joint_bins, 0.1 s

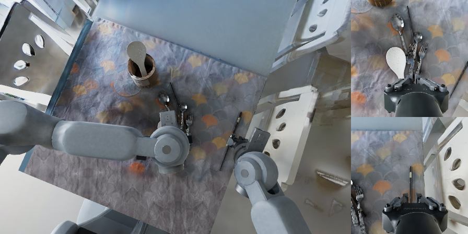R joints 12 31 -73 97 126 -34 44, 531 -309 70, 34 0 -94, 0 -100 -1, 20. L joints 3 -82 54 -81 -151 -15 -82, 449 -124 73, 14 -7 -99, 48 -87 13, 7. Camera 419 -117 893, 12 5 -99, 36 -93 0

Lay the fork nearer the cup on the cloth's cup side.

127 128 127 135 127 131 130 51 129 140 127 120 127 133 129 0
